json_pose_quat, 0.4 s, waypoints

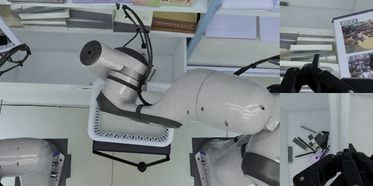R 257 -17 479, 0 -33 -94, -100 9 -3, 6. L 348 422 675, 47 0 -88, -2 100 -1, 89. Camera -3 -8 1453, 23 -3 -97, -1 -100 3
{"right": {"position": [0.257, -0.017, 0.479], "rotation": [0.112, 0.663, -0.730, 0.125], "gripper": 0.006}, "left": {"position": [0.348, 0.422, 0.675], "rotation": [0.245, -0.009, 0.970, -0.004], "gripper": 0.089}}

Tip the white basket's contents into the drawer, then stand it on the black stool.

{"right": {"position": [0.219, -0.019, 0.395], "rotation": [0.153, 0.668, -0.726, 0.066], "gripper": 0.000}}
